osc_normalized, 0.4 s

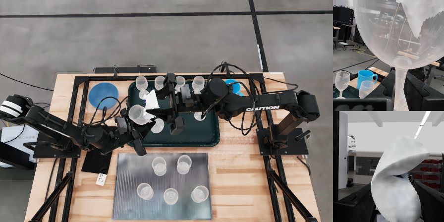R -9 61 465, -14 96 26, 99 13 4, 40. L -4 61 313, 43 -90 9, -89 -40 22, 8. Camera -302 4 1047, 42 1 -91, -1 -100 -1

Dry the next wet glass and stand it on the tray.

[0.000, 0.000, 0.000, 0.000, 0.000, 0.000, 0.12, 0.002, 0.002, 0.006, 0.000, 0.105, 0.202, 1.00]
